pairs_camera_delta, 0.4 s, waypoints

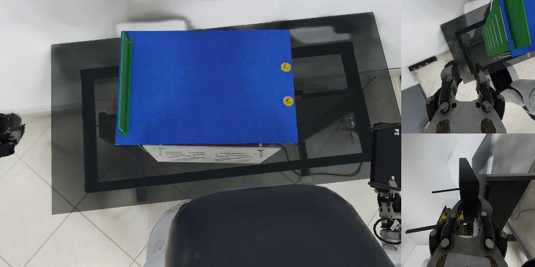R 608 159 1009, 5 -97 22, -1 22 98, 29. L -388 -11 640, 15 -44 89, 97 25 -5, 29. Camera 1056, 0 -20 -98

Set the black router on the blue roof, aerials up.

R: position x=+2 y=-3 z=-4 rotation rx=+0.8 ry=+0.5 rz=+0.2 grip=-29 | L: position x=+0 y=+0 z=+0 rotation rx=-0.4 ry=-0.2 rz=-0.3 grip=+1
